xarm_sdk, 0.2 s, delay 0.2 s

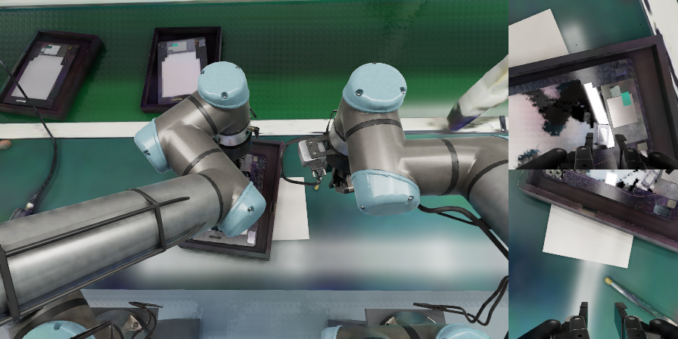R 346 -160 117, 1 0 -100, 98 22 1, 32. L 390 50 75, 0 0 -100, 92 -38 0, 26. Camera 74 -14 779, 40 3 -91, 0 -100 -4
right.set_servo_cartesian([346.4, -160.0, 117.0, 179.7, 0.1, 102.5])
right.set_gripper_position(311)
left.set_servo_cartesian([390.5, 50.3, 75.4, 179.9, 0.0, 67.6])
left.set_gripper_position(250)

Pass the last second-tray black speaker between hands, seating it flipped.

right.set_servo_cartesian([390.8, -235.2, 132.3, 179.6, 0.1, 109.9])
right.set_gripper_position(318)
left.set_servo_cartesian([390.9, 45.6, 67.1, 179.9, 0.0, 67.3])
left.set_gripper_position(253)
